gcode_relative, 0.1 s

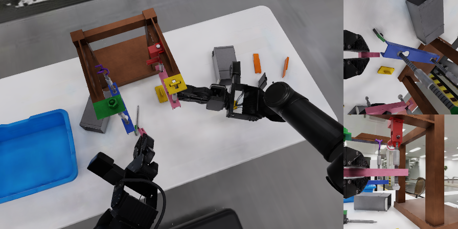R 535 -90 147, 48 88 1, 1 0 -100, 14. L 431 34 102, 76 -25 -60, 20 -79 58, 9. Camera 227 17 817, 33 -11 -94, -32 -95 0

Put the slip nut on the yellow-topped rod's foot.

T1 G91 G1 X0.0 Y0.0 Z0.0 A0.0 B0.0 C0.0 S0.0
T2 G91 G1 X0.6 Y-7.6 Z0.5 A-3.6 B-0.7 C-0.4 S0.0
